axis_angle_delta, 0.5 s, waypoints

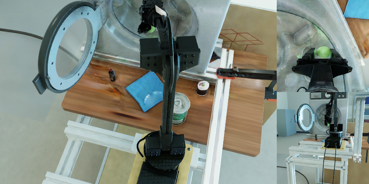R 362 132 150, 41 13 -90, -79 55 -28, 37. Camera -269 -17 864, 48 14 -86, 28 -96 -1

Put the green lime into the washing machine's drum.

position: 1.4 -0.7 -1.6; rotation: -0.25 0.65 -0.72 1.9; gripper: 2.3
